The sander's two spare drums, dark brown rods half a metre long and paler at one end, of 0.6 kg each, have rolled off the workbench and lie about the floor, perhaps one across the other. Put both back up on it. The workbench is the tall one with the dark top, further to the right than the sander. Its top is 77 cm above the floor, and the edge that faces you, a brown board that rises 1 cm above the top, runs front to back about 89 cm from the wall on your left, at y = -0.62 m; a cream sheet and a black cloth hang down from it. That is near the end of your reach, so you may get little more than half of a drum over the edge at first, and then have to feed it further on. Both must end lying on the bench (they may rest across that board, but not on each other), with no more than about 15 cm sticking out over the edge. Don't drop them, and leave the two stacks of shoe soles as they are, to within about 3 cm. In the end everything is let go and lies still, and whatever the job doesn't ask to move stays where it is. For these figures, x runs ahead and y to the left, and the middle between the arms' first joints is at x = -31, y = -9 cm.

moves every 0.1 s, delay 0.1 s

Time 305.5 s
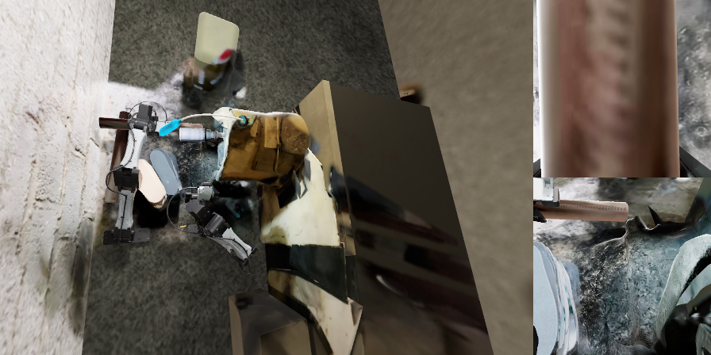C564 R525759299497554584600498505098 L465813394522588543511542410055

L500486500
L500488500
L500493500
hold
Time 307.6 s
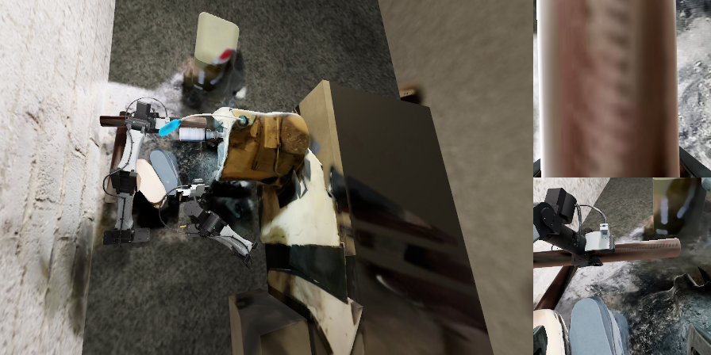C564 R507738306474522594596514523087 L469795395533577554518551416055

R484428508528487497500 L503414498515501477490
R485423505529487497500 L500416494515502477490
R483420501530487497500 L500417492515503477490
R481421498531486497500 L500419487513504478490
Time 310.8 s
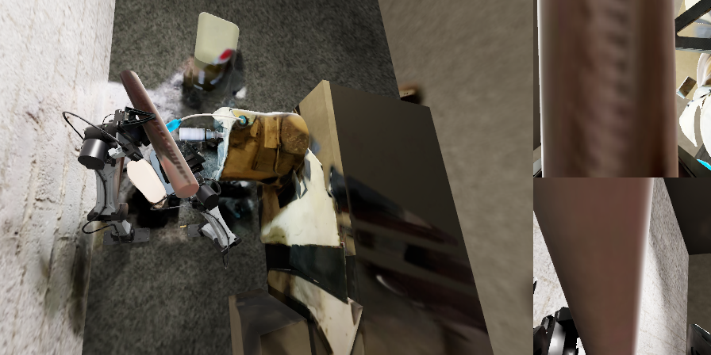C564 R493661306452423542581478554087 L483659326588455517548586481055

L491493526494496487490
L491493526495496487490
L491494525495496488490
L492496523495497489490
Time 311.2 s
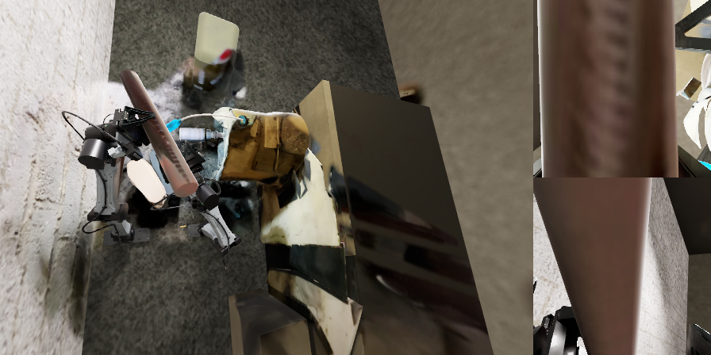C564 R493661306452423542581478554087 L483658327586452518551584481055

L493496519496497491490
L495496512497498494490
L496496505499498496490
L498497500
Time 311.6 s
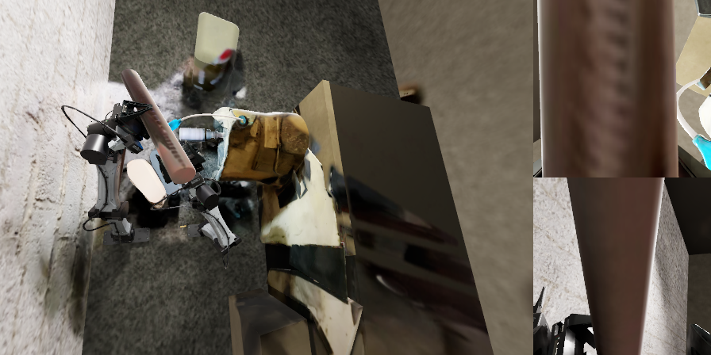C564 R493661306452423542581478554087 L481658333582447522558579478055

L500498497
L501499496
L501500496
L501500496
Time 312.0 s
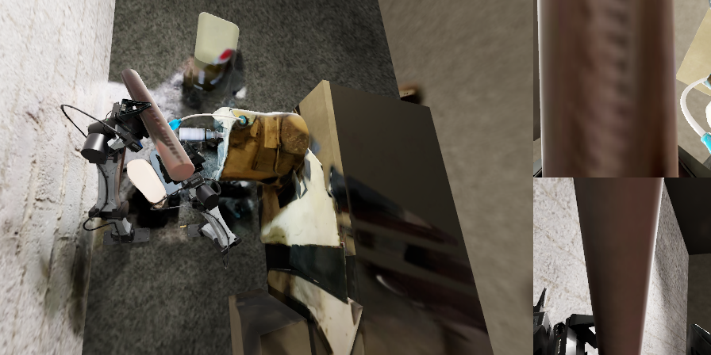C564 R493661306452423542581478554087 L480657333581445523559578478055

L501499496
L501499495
L500498494
L500498494
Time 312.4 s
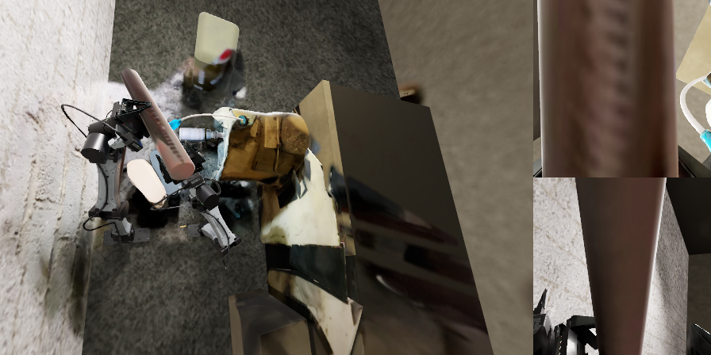C564 R493661306452423542581478554087 L480658334581446523559578479055

L501498495
R495493506 L500498495
R491486512501500501500 L500498495
R485480519 L500498495
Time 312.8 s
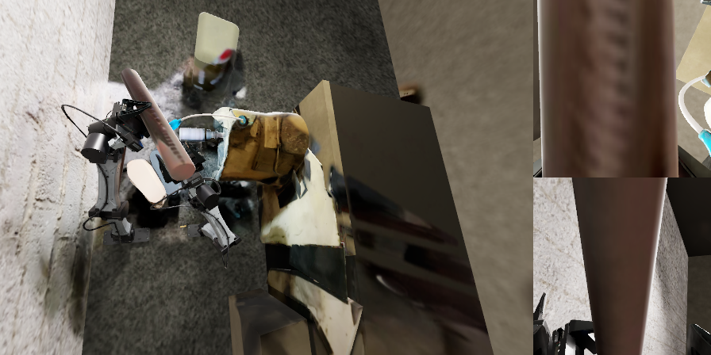C564 R493658306453422541582478553087 L481658334581446523558579479055

R480480524500500500500 L500498495
R480480522 L500497495
R482481519 L499498496
R486485512 L500499498
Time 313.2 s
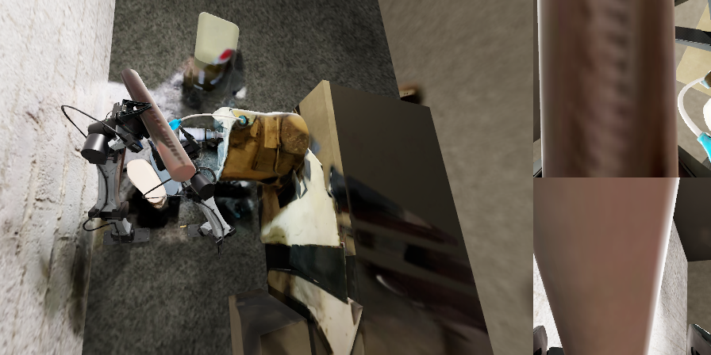C564 R487650314453421541582478553087 L481657332581446522558579479055

R488489507
R491495504 L500501502
R493500503 L500502503
R493504504 L500502503
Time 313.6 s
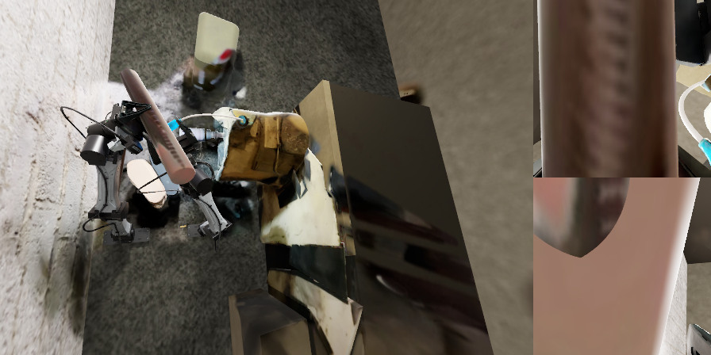C564 R486646315454420540582478552087 L481657332581446522558579480055

R493505504 L500502503
R493505504 L500501502
R493505504
R494504504
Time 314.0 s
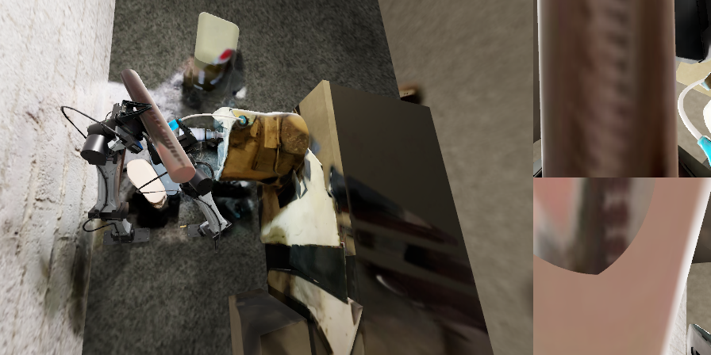C564 R485646315454421540582478553087 L481657332581446522558579479055

R496503503
R498502502
hold
R500500500500500500460
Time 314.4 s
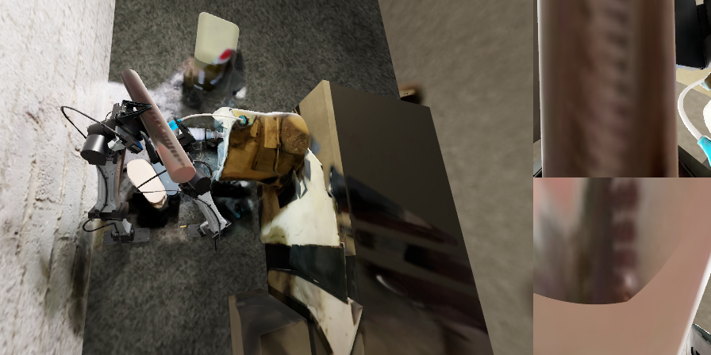C564 R484647316453422541582479553087 L481657332581446522558579479055

R499500500500499500460
R499500499500499500460
R503500501500501501460
R503500501500501501460
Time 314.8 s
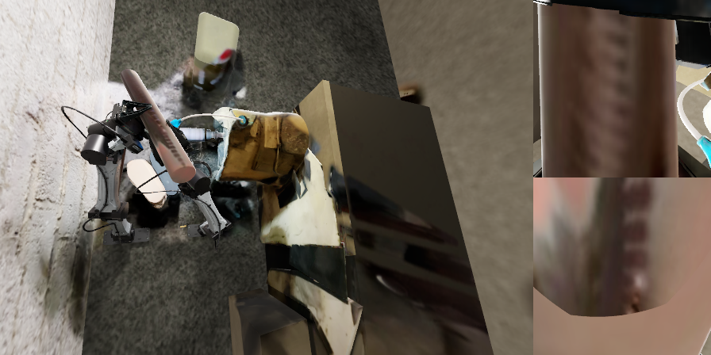C564 R483647315452422540581478554056 L481657332581446522558579479055

R503500501500501501460
R502500501
hold
L499500501500500500522
L499500501500500500522
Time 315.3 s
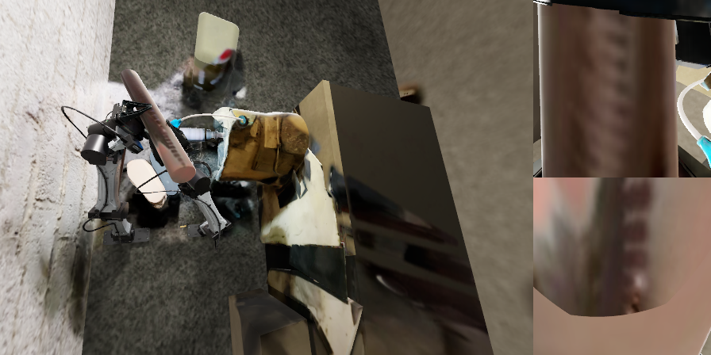C564 R483648316452423541582478554056 L480656332580445522559578480066

L499500501500500500517
R503495494 L503505502499502503500
R507491488503499502490 L504506503499502504500
R508490487503499502490 L503506503499502503500
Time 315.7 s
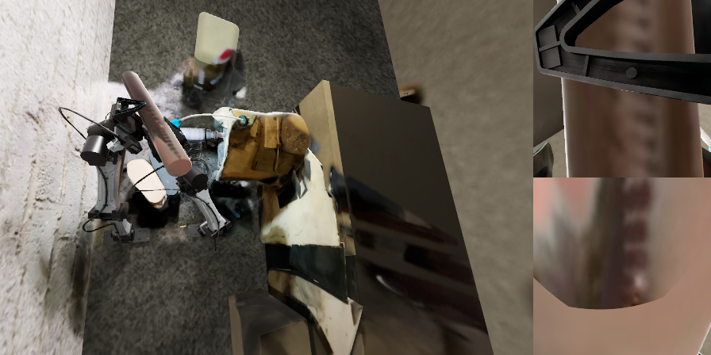C564 R481650319452424543582479554056 L480655331580444522560578482076

R508490487503500501490 L494512505498501502500
R508491488503500501490 L484519507497501502500
R508491488503500501490 L470530508492500502500
R508490487503500501490 L459536505488499502500
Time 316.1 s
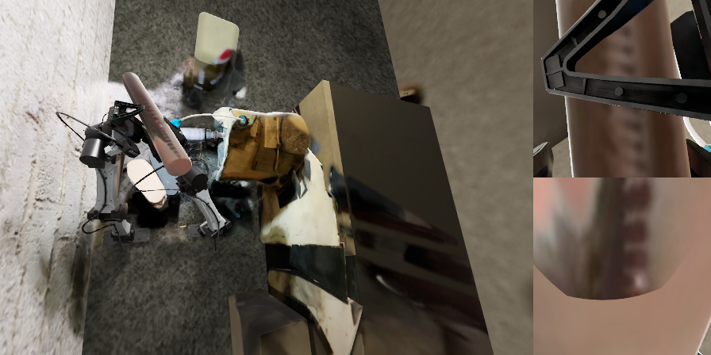C564 R481650319452424543581479554056 L476658329580443519559579486076

R514484485506502502490 L459537504478495502500
R520477482509505502490 L464537504469492502500
R528470478512508502490 L474540504467490502500
R533466476514511502490 L480543504470489502500
